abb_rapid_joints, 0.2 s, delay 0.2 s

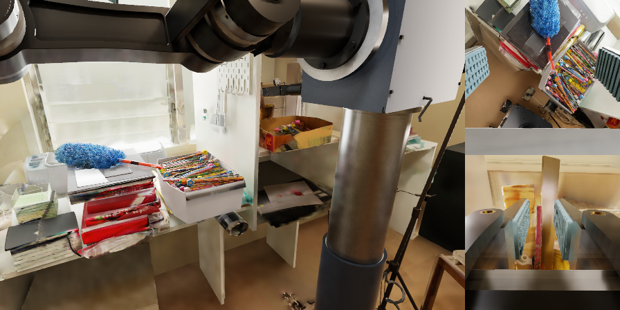R joints -18 57 -99 -11 78 95, 676 -264 389, 97 -21 -12, -21 -98 2, 22. L joints -72 0 -106 76 -127 121, 297 493 616, 55 -2 -84, 50 -79 34, 84. Camera -302 599 517, 78 -54 -33, -57 -82 0
T_ROB_R: MoveAbsJ [-18.1,56.5,-98.9,-10.7,78.3,94.8], vmax, fine, tool0;
T_ROB_R: g_MoveTo 21.7;
T_ROB_L: MoveAbsJ [-72.3,0.3,-106.2,75.7,-126.8,120.9], vmax, fine, tool0;
T_ROB_L: g_MoveTo 84.0;

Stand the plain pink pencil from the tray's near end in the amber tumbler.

T_ROB_R: MoveAbsJ [-17.7,56.1,-99.8,-10.3,78.8,94.5], vmax, fine, tool0;
T_ROB_R: g_MoveTo 23.9;
